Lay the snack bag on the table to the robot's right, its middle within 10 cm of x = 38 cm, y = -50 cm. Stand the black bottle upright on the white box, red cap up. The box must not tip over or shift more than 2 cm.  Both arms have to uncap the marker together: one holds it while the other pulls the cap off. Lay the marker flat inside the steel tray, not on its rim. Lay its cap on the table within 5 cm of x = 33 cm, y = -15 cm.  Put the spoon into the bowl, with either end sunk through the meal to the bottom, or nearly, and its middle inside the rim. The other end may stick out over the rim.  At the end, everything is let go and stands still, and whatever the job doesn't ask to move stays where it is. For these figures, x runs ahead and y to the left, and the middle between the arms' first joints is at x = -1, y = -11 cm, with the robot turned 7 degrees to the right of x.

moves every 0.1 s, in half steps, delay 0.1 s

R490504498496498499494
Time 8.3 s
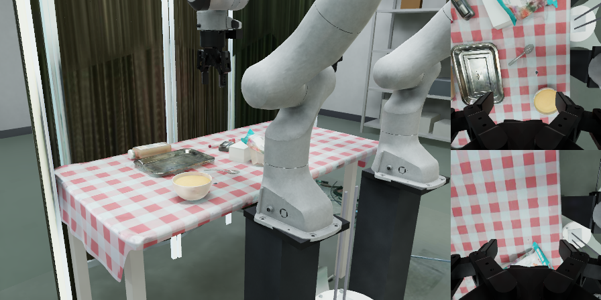C518 R594547617498600501556502417085e662464519 L493550543502600499559498420085e560463448

R481510499494498498494
R455524496486496497489
R429536495477492493495
R407548493469490491490
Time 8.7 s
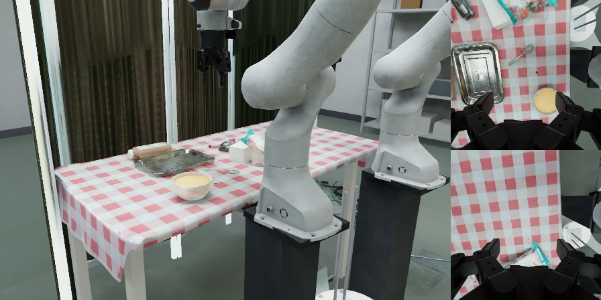C518 R592548616498600500557501418076e661463521 L493550543502600499559498420085e560463448

R394556497466490489495
R394560499464490489495
R396560499462490488494
R396556498462490488494
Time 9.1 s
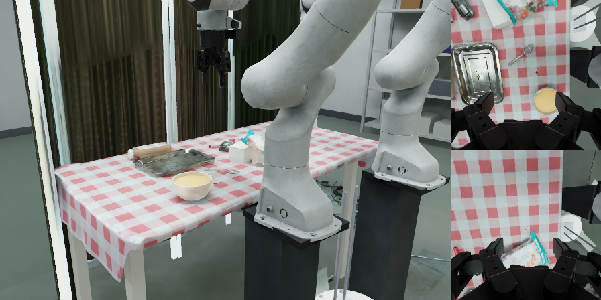C518 R580554615501599488561490422069e652458534 L493550543502600499559498420085e560463448

R400552495462490488495
R398550494462490488494
R398550494464490489495
R400550495463488490494
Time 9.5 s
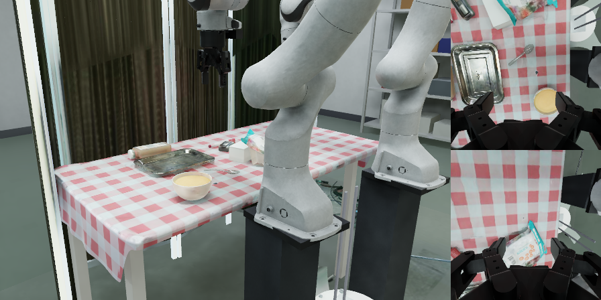C518 R568561614507597475563477426063e640456549 L493550543502600499559498420085e560463448

R400550495463488490495
R400552495463488490495
R400550495463488490495
R397552496463488490494
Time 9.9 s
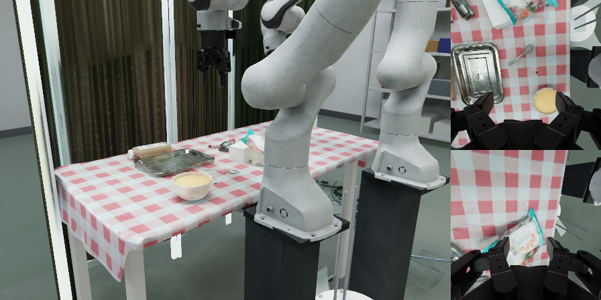C518 R554568613513591460565462434053e625459564 L493550543502600499559498420085e560463448

R397552496463488490494
R397552496464488493494
R397554496464488493500
R400556495464488493500
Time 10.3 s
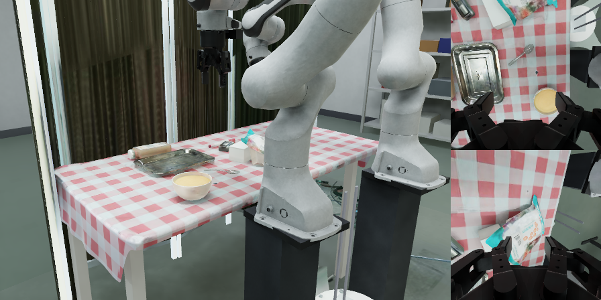C518 R541574612520584449566450444047e611467577 L493550543502600499559498420085e560463448

R406554495467490492500
R417558494470490493500
R432558494474492495500
R445554492478494496500
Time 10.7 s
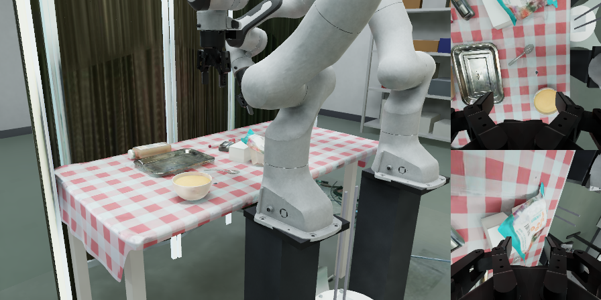C518 R530582611525576440567441454046e599479587 L493550543502600499559498420085e560463448

R456546492482496497500
R468528494485498499500
R477522493487498500500
R484518492490498498500
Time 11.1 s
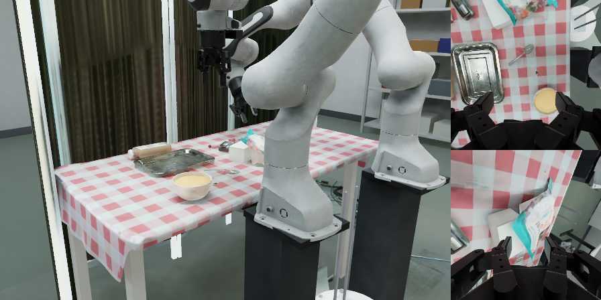C518 R525589611528572436567438459046e593487592 L493550543502600499559498420085e560463448

R488518491492500499500
R489520489492500499500
R489524489492500499500
R487526489493500502500
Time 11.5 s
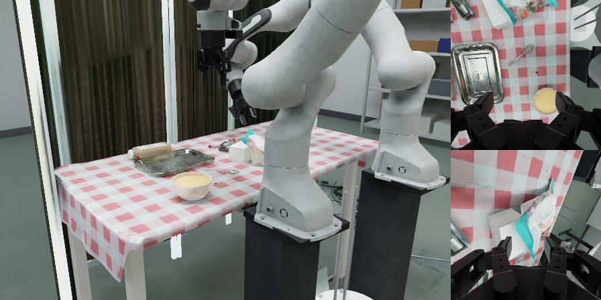C518 R525591611528570435566436460046e592489593 L493550543502600499559498420085e560463448

R486526491493500502500
R486522493493500502500
R485518494495500502500
R485514494
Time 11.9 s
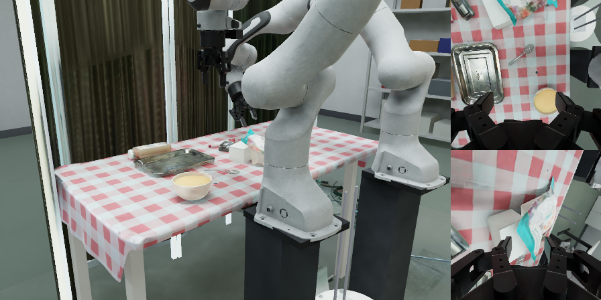C518 R525593610529569434566435461046e591490593 L493550543502600499559498420085e560463448

R485510494
R485510494
R485510494
R489510496
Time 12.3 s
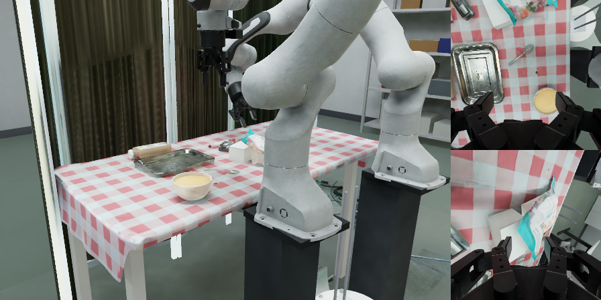C518 R524593610529569434566435461046e591491593 L493550543502600499559498420085e560463448

R492510499
R496506500
hold
hold
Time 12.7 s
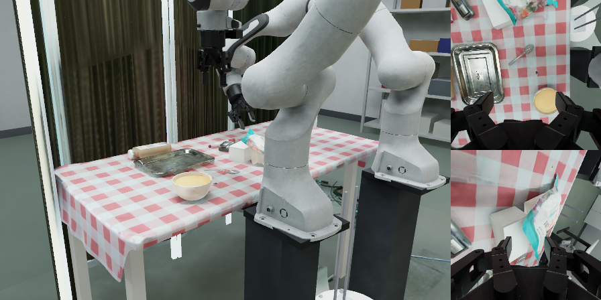C518 R523595609528568433566435462046e590492594 L493550543502600499559498420085e560463448

R502496501
R503494499
R503496499
R504496500
R505496498
R505496498
R505496498
R505496498
R505496498
R504496500
R503496499
R503496499
R503498499
hold
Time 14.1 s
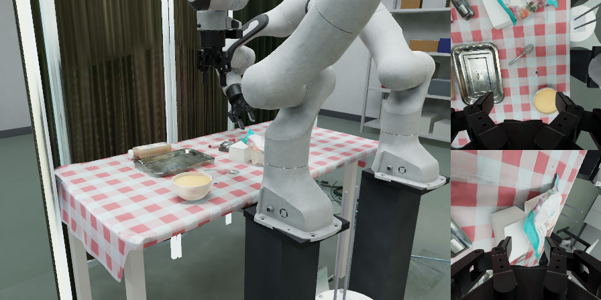C518 R523595609528568433566435462046e590492594 L493550543502600499559498420085e560463448

R507502494
R509508486
R518518475
R522526463500498500500
R520526465
R517526466
R514522469
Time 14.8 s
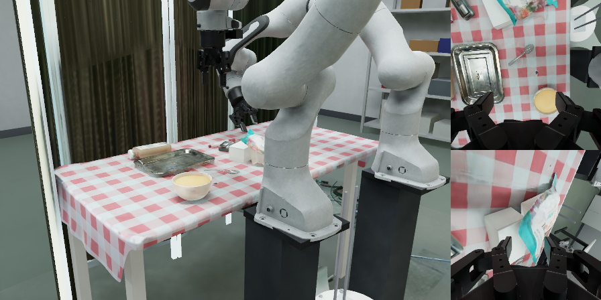C518 R525597606530567432566434464046e590491593 L493550543502600499559498420085e560463448

R512520473
R511516476
R509514482
R506512483
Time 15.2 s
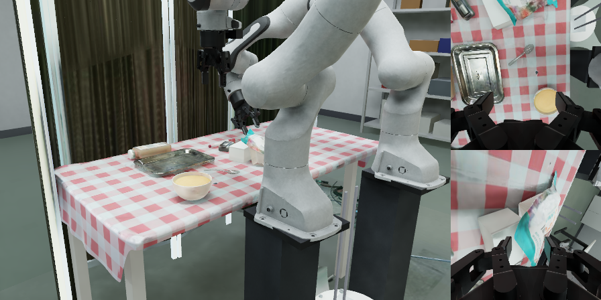C518 R527599602530567432566434464046e591490592 L493550543502600499559498420085e560463448

R506514483
R504514482
R504514484
R504512484
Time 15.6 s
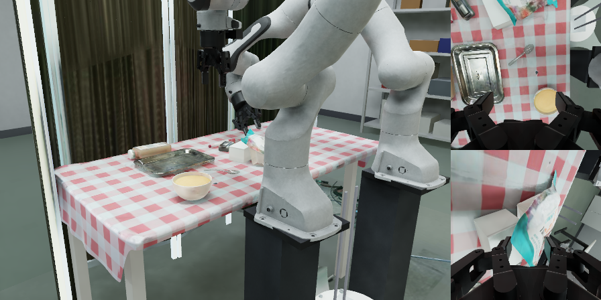C518 R528600601530567432566434464046e591489592 L493550543502600499559498420085e560463448

R500510487
R499508491
R496506492
R496506492
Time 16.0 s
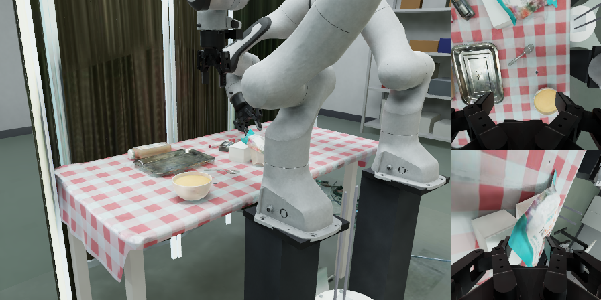C518 R529601600530567432566434464046e591488591 L493550543502600499559498420085e560463448

R496506492
R498506493
R500504496
hold
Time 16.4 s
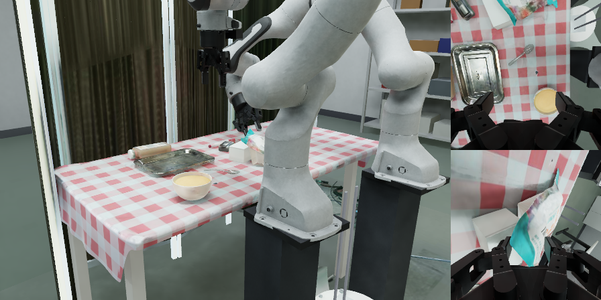C518 R528601600529568433566435463046e592488591 L493550543502600499559498420085e560463448

hold
hold
hold
hold
R499500502500500500460
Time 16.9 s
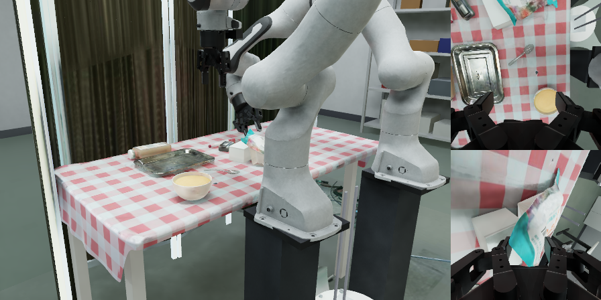C518 R529601599529568433567435463046e592487591 L493550543502600499559498420085e560463448

R499500502500500500460
R499500502500500500460
R499500502500500500470
R499502502500500500479
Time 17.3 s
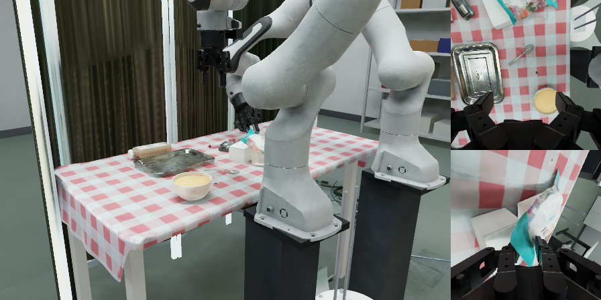C518 R529601599529568433567435463021e592487591 L493550543502600499559498420085e560463448

R499502502500500500481
R499502502500500500482
R499502502500500500482
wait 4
R502494501498498499490
R503486499495494496490
R510466497488488491490
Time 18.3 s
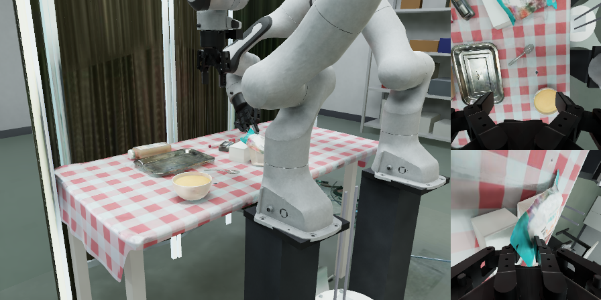C518 R529601599529568433567435463017e592487591 L493550543502600499559498420085e560463448

R515444495480482486490
R520424497473476481490
R523416502470472478485
R530426516474480479487
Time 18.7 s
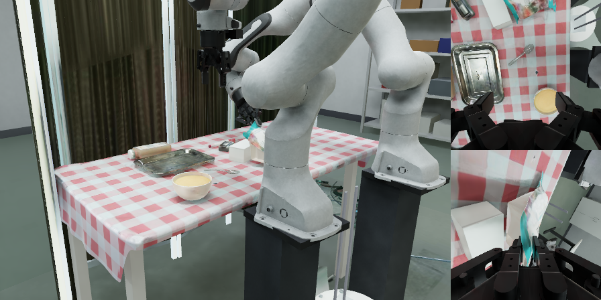C518 R532592596536559428566429474012e592488591 L493550543502600499559498420085e560463448

R539436527475488480489
R553454546482506485490
R564462558487522489490
R572468565492536493491
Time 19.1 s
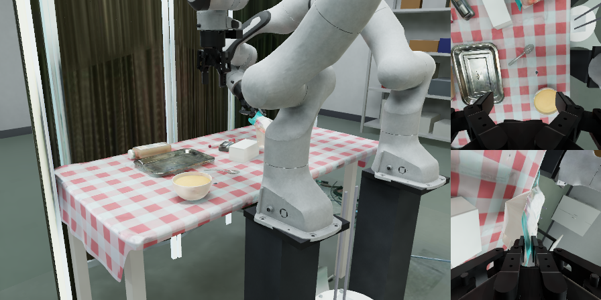C518 R535583598542550424562423484010e592490593 L493550543502600499559498420085e560463448

R578466561494546493491
R583462552494552493491
R581462545498554495491
R579466540500554494491
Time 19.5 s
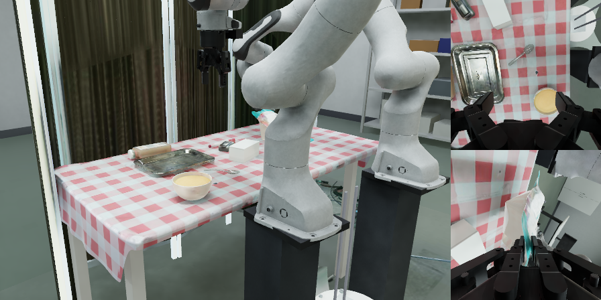C518 R546581611524546414556422474009e601487599 L493550543502600499559498420085e560463448

R576470537500554494491
R575476534500556494491
R572480535498556493491
R571484537499558491491
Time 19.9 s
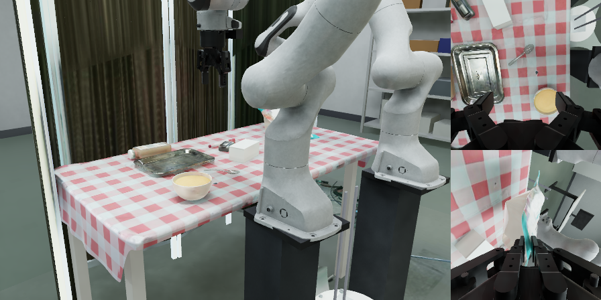C518 R557578620500546411548422460009e611480599 L493550543502600499559498420085e560463448

R571484539496556492491
R568484540496556492491
R567484542496556492491
R566484542496558492491
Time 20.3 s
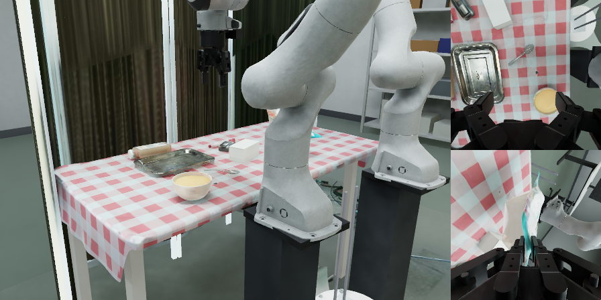C518 R569578629475546414535422448009e620476598 L493550543502600499559498420085e560463448

R565484543496558494491
R565482543496556494491
R565482543496556494491
R564482545495554496491
